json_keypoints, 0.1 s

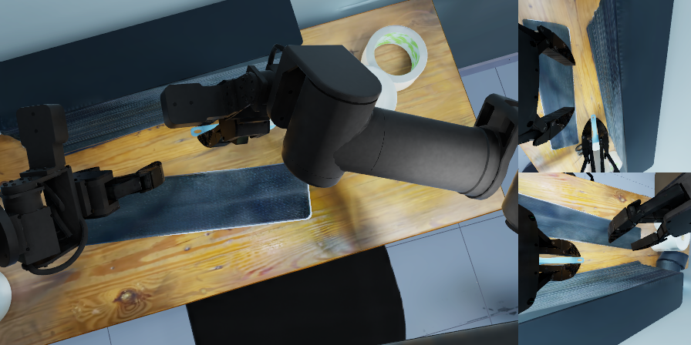R 393 79 77, 14 44 -89, 99 -10 10, 15. L 360 212 81, 31 -34 -89, -23 -93 28, 96. Camera 178 52 875, 15 -4 -99, -28 -96 0
{"right": {"points": [376.3, 25.9, 183.7, 375.6, 81.0, 75.6, 410.3, 77.4, 79.3]}, "left": {"points": [322.4, 253.0, 188.0, 346.6, 158.0, 97.5, 373.3, 266.7, 65.4]}}

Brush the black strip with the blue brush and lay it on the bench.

{"right": {"points": [353.5, 18.5, 211.5, 371.0, 78.8, 108.8, 390.4, 78.0, 113.6]}, "left": {"points": [329.6, 258.8, 209.2, 349.3, 157.7, 127.6, 373.8, 252.8, 85.6]}}
